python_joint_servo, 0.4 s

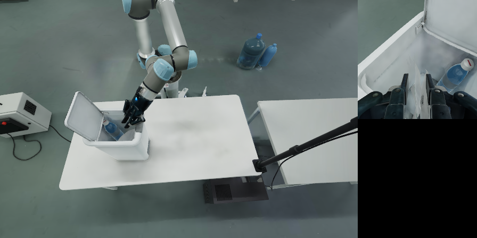R joints 130 -98 -97 -53 45 -299, 664 141 347, 66 -37 -65, -49 -87 0, 27. Camera 851 481 959, -44 -19 -88, -41 91 1
arm.servo_j([2.269, -1.708, -1.698, -0.927, 0.789, -5.214])
arm.gripper.move(0.027)

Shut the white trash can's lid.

arm.servo_j([2.255, -1.653, -1.587, -1.101, 0.830, -5.183])
arm.gripper.move(0.024)
